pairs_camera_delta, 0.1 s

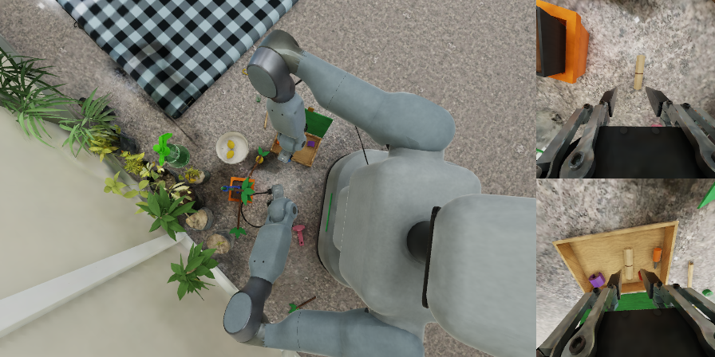R 110 -168 1190, 8 -9 99, -89 -45 3, 34. L 38 102 1166, -4 -4 100, 98 -18 4, 50. Camera 1251, -1 -6 -100

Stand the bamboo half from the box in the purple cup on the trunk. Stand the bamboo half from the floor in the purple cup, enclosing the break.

R: position x=+0 y=+0 z=+0 grip=+1 | L: position x=+8 y=-8 z=+7 rotation rx=-2.5 ry=+1.3 rz=+1.5 grip=+1
